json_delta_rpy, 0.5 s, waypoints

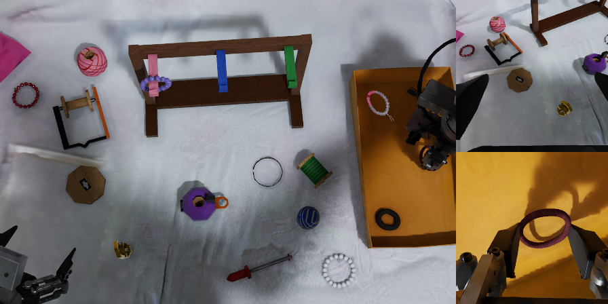R 560 -344 26, -1 0 -100, 87 -50 -1, 45. L 304 332 278, 80 -21 -57, -29 -96 -4, 98. Camera 146 40 1229, 32 2 -95, 7 -100 0

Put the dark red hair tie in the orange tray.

{"right": {"position": {"x": 1.8, "y": -0.6, "z": 0.6}, "rotation": {"roll": -0.1, "pitch": -0.2, "yaw": -0.1}, "grip": 0.59}}
